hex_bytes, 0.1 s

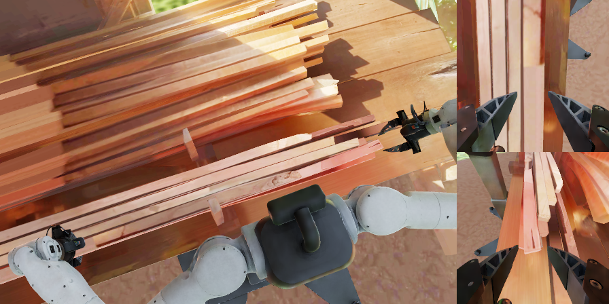R 533 1378 399, -61 77 -16, -31 -5 95, 51. L -475 1349 44, 9 99 10, 34 7 -94, 55. Camera 1514, 0 97 25, 100 0 0

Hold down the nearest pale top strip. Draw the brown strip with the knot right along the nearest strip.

7FE7FF81B80781A7FB5A67FF80A8187E27F27FB53F
